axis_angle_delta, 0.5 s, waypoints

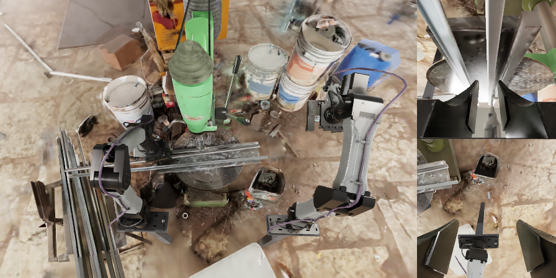R 274 -359 320, 49 -2 -87, -3 -100 0, 87. L 288 227 54, 3 -22 -97, 99 16 -1, 29. Camera -182 15 1000, 51 3 -86, 3 -100 -2

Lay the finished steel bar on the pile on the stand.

right position: 0.0 0.0 0.0
left position: 0.5 0.0 -1.0; rotation: -0.82 -0.32 0.48 0.7; gripper: 2.9
